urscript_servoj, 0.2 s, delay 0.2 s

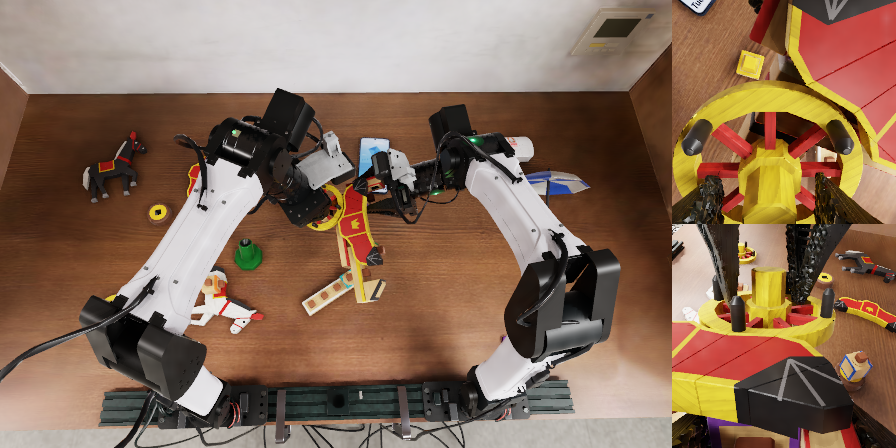R joints 10 104 85 -58 -67 -83, 340 -32 222, -7 92 -39, 99 12 11, 47. L joints -26 100 101 -75 16 31, 319 50 229, 12 -36 -93, -86 -51 9, 44. Camera 14 29 860, 39 -2 -92, -2 -100 1
servoj([0.1688, 1.8179, 1.4891, -1.0087, -1.1610, -1.4462]) # right
rq_move(127) # right
servoj([-0.4528, 1.7418, 1.7622, -1.3110, 0.2796, 0.5375]) # left
rq_move(134) # left

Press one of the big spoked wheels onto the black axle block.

servoj([0.1708, 1.8215, 1.4875, -1.0144, -1.1604, -1.4436]) # right
rq_move(252) # right
servoj([-0.4546, 1.7454, 1.7916, -1.3215, 0.2782, 0.5297]) # left
rq_move(133) # left
